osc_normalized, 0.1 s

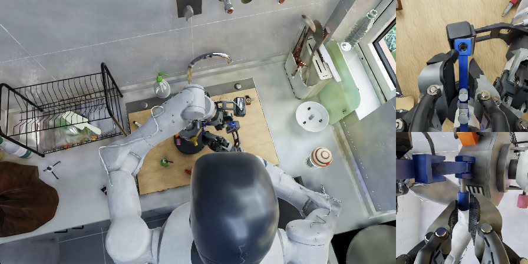R 394 36 198, 43 78 45, 0 50 -86, 12. L 441 -48 207, 3 -52 -85, -100 -2 -2, 10. Camera 50 48 1243, 32 1 -95, 1 -100 -1

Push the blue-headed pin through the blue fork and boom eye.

[-0.013, -0.001, 0.002, 0.003, 0.013, 0.000, 1.00, 0.000, 0.000, 0.000, 0.000, 0.000, 0.000, 0.88]
